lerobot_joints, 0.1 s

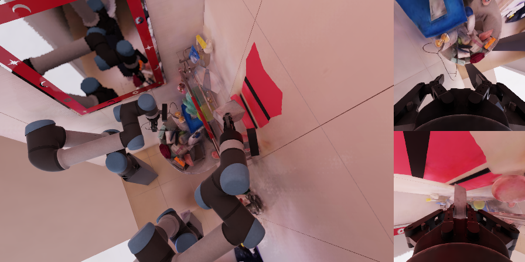R joints -182 -97 57 -94 -57 42, 478 -45 768, 59 53 -61, -22 -62 -75, 25. L joints -205 -116 116 -88 -90 17, 326 300 312, -2 1 -100, -67 -74 0, 85. Camera 214 -149 1527, 19 20 -96, 72 -69 0
{"right_j1.pos": -181.8, "right_j2.pos": -96.5, "right_j3.pos": 57.4, "right_j4.pos": -94.3, "right_j5.pos": -56.5, "right_j6.pos": 41.8, "right_grip.pos": 30, "left_j1.pos": -205.0, "left_j2.pos": -116.4, "left_j3.pos": 116.3, "left_j4.pos": -88.5, "left_j5.pos": -89.9, "left_j6.pos": 17.1, "left_grip.pos": 100}

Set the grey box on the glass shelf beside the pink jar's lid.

{"right_j1.pos": -182.3, "right_j2.pos": -95.7, "right_j3.pos": 56.8, "right_j4.pos": -94.0, "right_j5.pos": -56.1, "right_j6.pos": 41.2, "right_grip.pos": 0, "left_j1.pos": -205.0, "left_j2.pos": -116.4, "left_j3.pos": 116.3, "left_j4.pos": -88.5, "left_j5.pos": -89.9, "left_j6.pos": 17.1, "left_grip.pos": 100}
